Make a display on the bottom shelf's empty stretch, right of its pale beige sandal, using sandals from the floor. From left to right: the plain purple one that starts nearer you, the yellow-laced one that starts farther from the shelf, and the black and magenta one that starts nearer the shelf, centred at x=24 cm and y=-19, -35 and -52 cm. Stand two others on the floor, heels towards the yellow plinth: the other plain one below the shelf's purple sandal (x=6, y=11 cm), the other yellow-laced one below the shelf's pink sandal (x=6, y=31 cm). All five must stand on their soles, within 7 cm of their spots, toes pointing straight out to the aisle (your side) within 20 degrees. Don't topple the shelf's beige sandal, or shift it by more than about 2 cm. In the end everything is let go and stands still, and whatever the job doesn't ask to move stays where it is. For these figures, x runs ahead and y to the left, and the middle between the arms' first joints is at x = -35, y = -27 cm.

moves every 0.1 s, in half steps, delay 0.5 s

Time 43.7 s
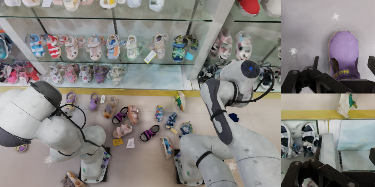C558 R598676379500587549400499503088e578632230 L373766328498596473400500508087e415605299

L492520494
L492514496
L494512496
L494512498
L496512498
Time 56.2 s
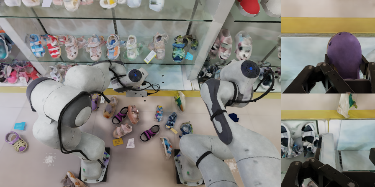C558 R598676379500587549400499503088e578632230 L493726413499587550400498501054e437605308

L497524528506500496490
L495518524506500496490
L491514522506500496490
L489512521506500496490
L487510521506500498490
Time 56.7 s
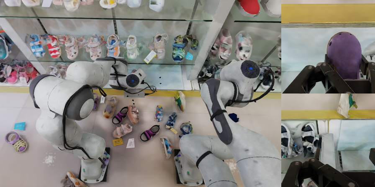C558 R598676379500587549400499503088e578632230 L491729420500581558400498502054e437606313

L487508517
L485504513
L483502511
L482498509
L482498507
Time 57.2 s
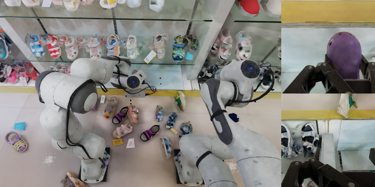C558 R598676379500587549400499503088e578632230 L493732423501580560400499502054e438608319

L482498507
L482498505
L488498503
L496498498
L502498496
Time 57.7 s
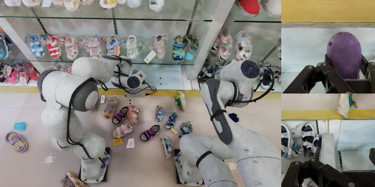C558 R598676379500587549400499503088e578632230 L493733424501580560400499503054e439608321

L504498496
L504498496
L502498496
hold
hold
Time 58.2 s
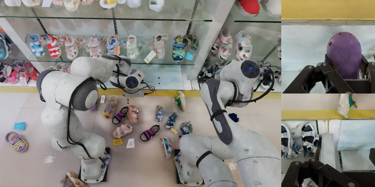C558 R598676379500587549400499503088e578632230 L490733425500579561400499502054e438608321

hold
hold
hold
hold
hold
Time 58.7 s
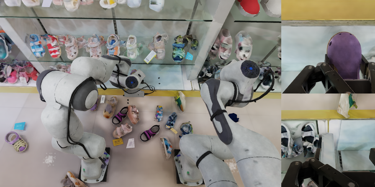C558 R598676379500587549400499503088e578632230 L491733425501579561400500502054e438609322

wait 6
L499518520506500500490
L502540542514500499490
L505552556516500499490
L513570569518498499490
L522578573520498499490
L525578569520498499490
L529570559518498499490
L528574543510500500490
L528574531506500500490
L527572525
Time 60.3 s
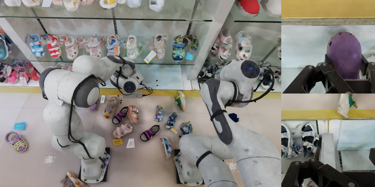C558 R598676379500587549400499503088e578632230 L488737429502573569400500503054e439610326

L527568519500500498490
L527568515500500498490
L527570513
L527574513500500500490
L527576513
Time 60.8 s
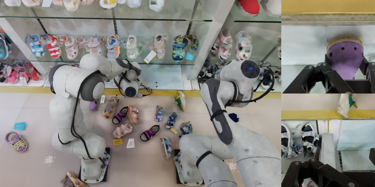C558 R598676379500587549400499503088e578632230 L489742438502564577400500503054e442614334

L525576511
L524576509
L524576507494500500490
L524576507494500500490
L522576507494500500490
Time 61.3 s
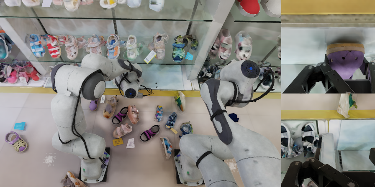C558 R598676379500587549400499503088e578632230 L489743439502561579400500503054e442616336

L522576507492500500490
L522576507492500500490
L522576507492500500490
L512538503496500500490
L500500500500500500490
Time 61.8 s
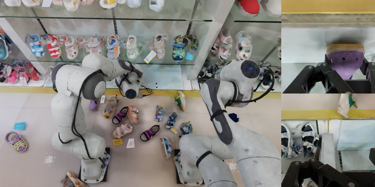C558 R598676379500587549400499503088e578632230 L489743440502560580400500503054e442616336

L500500500500500500521
L500502500500500500521
L500502500500500500521
L500502500500500500516
hold
L500504498
L500506498
L500506498
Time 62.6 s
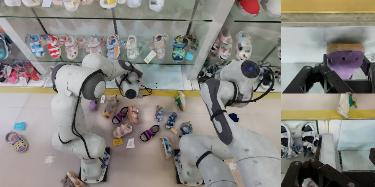C558 R598676379500587549400499503088e578632230 L490743440502560580400500503060e442616336

L502504498
L502504500
hold
hold
hold
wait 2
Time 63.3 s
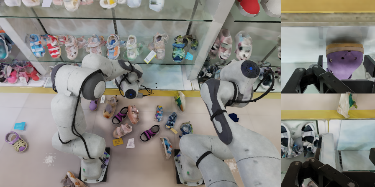C558 R598676379500587549400499503088e578632230 L489743440502560580400500503075e442616336

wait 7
L501470474
L499440446
L492406414
L481378389498496500500
L477392405
L456406414498494502500
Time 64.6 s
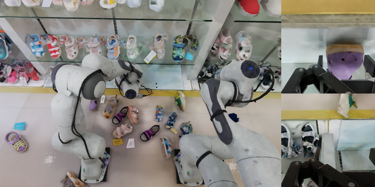C558 R598676379500587549400499503088e578632230 L489743440502560580400500503075e442615335

L438430423498490502500
L424448424494486502500
L435460439494488500500
L425464446492484500512
L419468448492480498512
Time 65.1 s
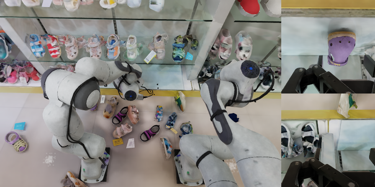C558 R598676379500587549400499503088e578632230 L490734430502561579400501502075e440609324

L409472446492478498511
L426474454494482498500
L424478456494480496500
L420482458492478496500
L412486456492474494500
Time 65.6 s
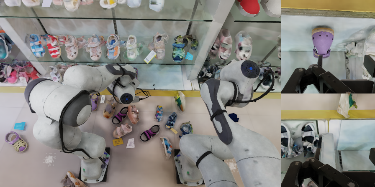C558 R598676379500587549400499503088e578632230 L478725419495561579400500494081e436605306

L426486466492480496500
L424490468492478494500
L422492468492476494500
L412496468492472492500
L429494473494478494500
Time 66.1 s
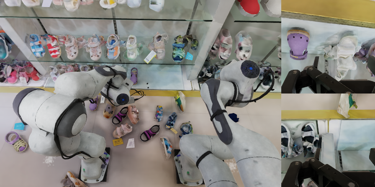C558 R598676379500587549400499503088e578632230 L464725413483564575402499479087e433604297

L427494476494476494500
L423496476492474492500
L413498474492470492500
L429494479494476494500
L427494480494476494500
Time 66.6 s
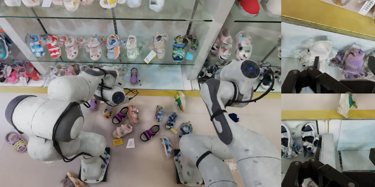C558 R598676379500587549400499503088e578632230 L450727409474568568406499465087e432604293

L425496480492476492500
L415498478492472490500
L429496481494478492500
L427496482494478490500
L427500482491478488500
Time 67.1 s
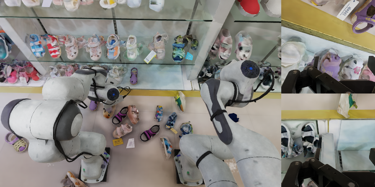C558 R598676379500587549400499503088e578632230 L434730405464573559414499449087e430604291

L419504480491474486500
L435502485493480488500
L435506485493480486500
L435510485491482484500
L425514484489480483500
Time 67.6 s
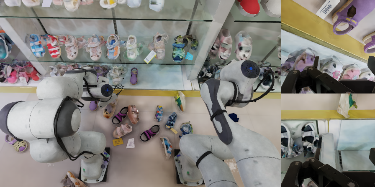C558 R598676379500587549400499503088e578632230 L420732403458576550423498437087e429604292

L441514489491484484500
L437514491493484482500
L436514495495484482500
L426516496493484482500
L438512503495488484500
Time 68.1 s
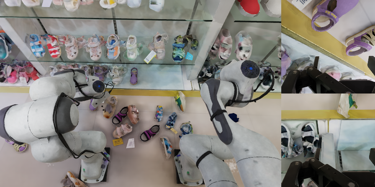C558 R598676379500587549400499503088e578632230 L405733399453579540433498426087e427604292

L434512503495488484500
L432512501497486484500
L422512498497486482500
L434510503499488484500
L430508501499490486500
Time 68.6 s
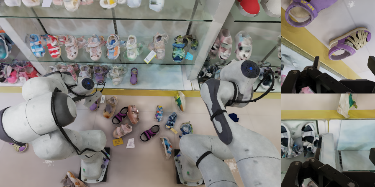C558 R598676379500587549400499503088e578632230 L391737394454584529443497418087e425604293

L426508500499490486500
L418510496499488486500
L432506501501492488500
L426506498501492488500
L424506496501492488500
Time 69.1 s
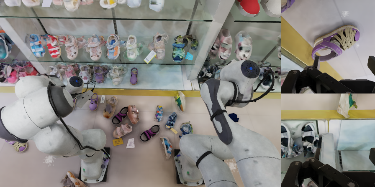C558 R598676379500587549400499503088e578632230 L377740390457588521452497412087e422604297

L413506490501492488500
L426504496504494492500
L422504492504494494500
L419504490504494494500
L411502486504494492500
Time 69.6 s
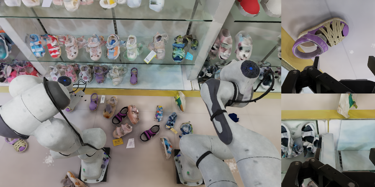C558 R598676379500587549400499503088e578632230 L363743385461591514459497409087e418604302

L424500492506498494500
L419498486506498496500
L415498480506498498500
L409496474506498498500
L421494482506498500500
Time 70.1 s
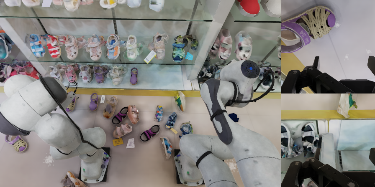C558 R598676379500587549400499503088e578632230 L350745379464593510465497406087e415605305

L419494474
L416492470506502502500
L410492462506502502500
L420490470506502502500
L422490462504502502500
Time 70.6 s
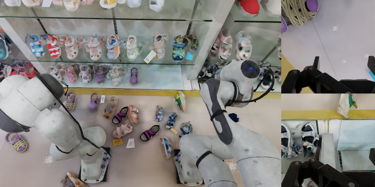C558 R598676379500587549400499503088e578632230 L339746374468594509467497405087e412606308

L422488458504504502500
L418488452504506502500
L430486461504506504500
L430486453504508504500
L431486447504508504500
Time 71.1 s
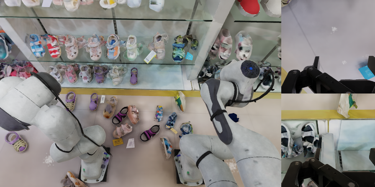C558 R598676379500587549400499503088e578632230 L326747364470595509468498405087e409607310

L427486437504510504500
L435486449502508504500
L437484443500510502500
L439484439500514500500
L436484429500516498500
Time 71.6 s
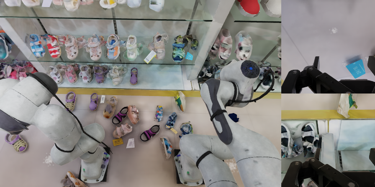C558 R598676379500587549400499503088e578632230 L317748355472596509466499406087e407608310

L443484443500514500500
L445484437500516498500
L447484435500518498500
L444484429500522498500
L449484438500518498500
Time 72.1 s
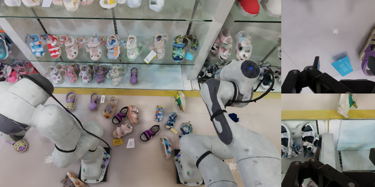C558 R598676379500587549400499503088e578632230 L309747343474596511460499408087e404608309

L451484446500516500500
L456486456502514500500
L460486462502514500500
L462488464502512502500
L464486468502510502500
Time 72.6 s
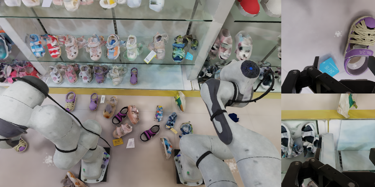C558 R598676379500587549400499503088e578632230 L302746328480597512449499414087e401609306

L467486472502508502500
L469486475502508502500
L469486477502506504500
L469486477502506504500
L469486477502506504500
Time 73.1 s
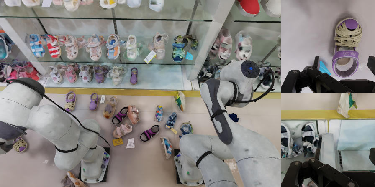C558 R598676379500587549400499503088e578632230 L299746319483598512441500419087e399609304

L471486481502504502500
L471486485
L474486491
L476488493504502504500
L478488493504502506500
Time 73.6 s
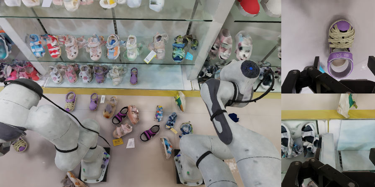C558 R598676379500587549400499503088e578632230 L297746316485598512438500422087e398610304

L478488493504502506500
L480488493
L486492495
L492496500
hold
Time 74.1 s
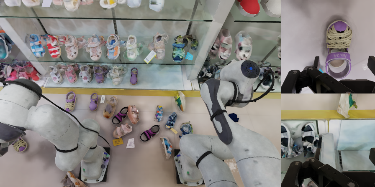C558 R598676379500587549400499503088e578632230 L296746315485598512437500422087e397610304

hold
L502502504
hold
hold
hold
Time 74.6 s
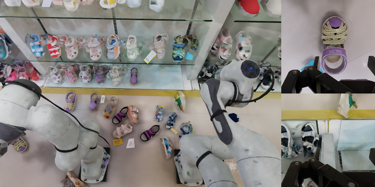C558 R598676379500587549400499503088e578632230 L293744313483598514436500423087e397610304

hold
hold
hold
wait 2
L504530502
L506558506
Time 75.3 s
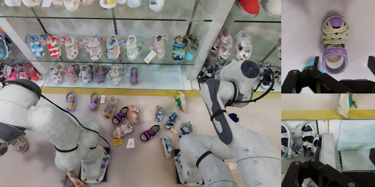C558 R598676379500587549400499503088e578632230 L294744314483598514436500423087e397610304

L506576506
L502592506
L498592504
L494584502
L488562499
L484548499
L482536499
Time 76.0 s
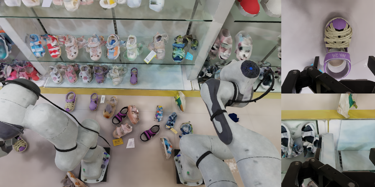C558 R598676379500587549400499503088e578632230 L294750315484597515437501423087e393612306

L484530499
L488526499
L490524498
L490522498
L490522500
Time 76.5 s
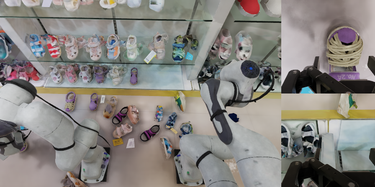C558 R598676379500587549400499503088e578632230 L295764316484598514436501423087e384618310

L490522500
L490518498
L490512498
L490506498
L492502498
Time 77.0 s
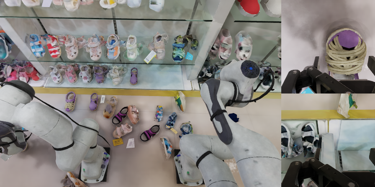C558 R598676379500587549400499503088e578632230 L294769316484598514436501423087e380621311

L492500498
L494500498
L494500498
hold
hold
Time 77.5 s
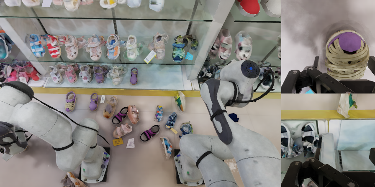C558 R598676379500587549400499503088e578632230 L294771316484598514436500423087e378623311

hold
hold
hold
hold
hold
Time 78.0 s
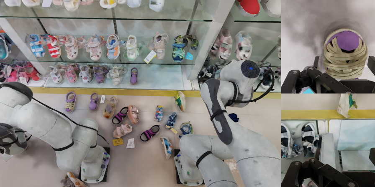C558 R598676379500587549400499503088e578632230 L293771316483598514436500423087e378623310

L502500500500500500460
L502500500500500500460
L502500500500500500460
L502500500500500500460
L502502500498500498460
L502502500498500498460
L502502500498500498460
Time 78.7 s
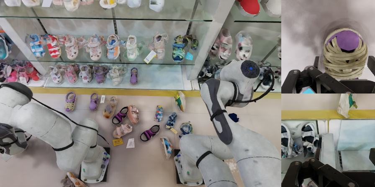C558 R598676379500587549400499503088e578632230 L293771316483598514436500423078e378623310

hold
hold
hold
hold
L504474498
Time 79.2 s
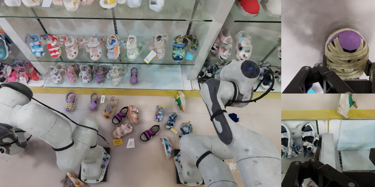C558 R598676379500587549400499503088e578632230 L293771316483598514436500423062e378623310

L506446496
L510412494
L516382495
L524358497506498500490
L534346496506498498490
L540382498506498498490
L542422502506496498490
L538462504506498498490
L534486504
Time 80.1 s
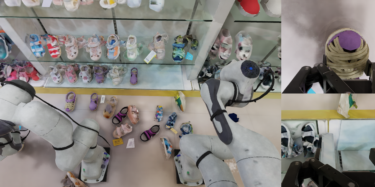C558 R598676379500587549400499503088e578632230 L291763315483598511436497424062e382620311

L526492503
L520488503
L516486503
L512484501
L508486502
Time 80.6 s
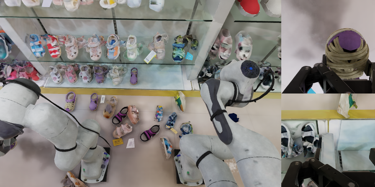C558 R598676379500587549400499503088e578632230 L292747314482598513436498423062e394612306

L506490500
L502496498
hold
L498504498
L496506498
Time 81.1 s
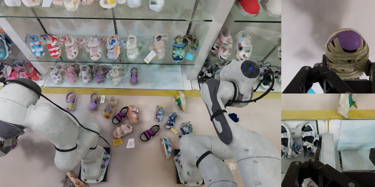C558 R598676379500587549400499503088e578632230 L295747314483598513436500423062e395611305

L496504498
L496504500
L496504500
L496504498
L496504500
L496504500
L496504498
L496504500
L496504500
L494504500
L494502500
L494500500
L494498500
L496498500
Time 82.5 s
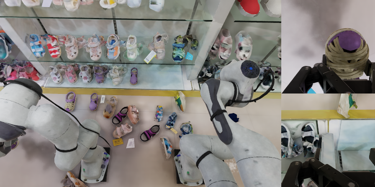C558 R598676379500587549400499503088e578632230 L296746314484598514436500423062e397610304

hold
hold
hold
hold
L525492513500506500490
